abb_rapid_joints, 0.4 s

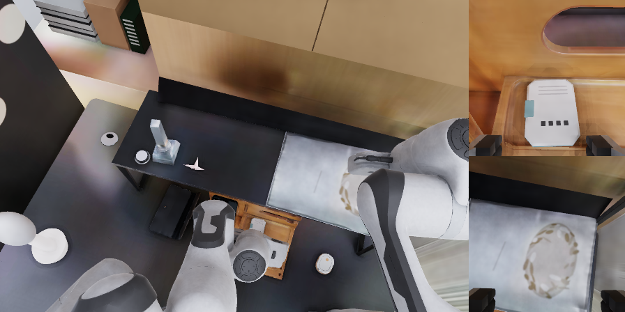R joints -1 -52 1 -152 0 114 45, 330 -313 433, 23 -1 -97, -2 -100 0, 78. L joints -126 27 64 -158 20 185 -31, 247 -45 98, 44 -6 -90, -19 -98 -2, 62. Camera 8 6 1133, 43 2 -90, 8 -100 1
T_ROB_R: MoveAbsJ [-1.1,-52.0,0.6,-152.5,0.2,114.2,45.3], vmax, fine, tool0;
T_ROB_R: g_MoveTo 77.9;
T_ROB_L: MoveAbsJ [-126.3,26.6,64.4,-157.8,19.6,184.6,-31.2], vmax, fine, tool0;
T_ROB_L: g_MoveTo 61.6;

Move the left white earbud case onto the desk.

T_ROB_R: g_MoveTo 78.0;
T_ROB_L: MoveAbsJ [-121.1,29.9,59.4,-155.4,18.6,186.8,-33.1], vmax, fine, tool0;
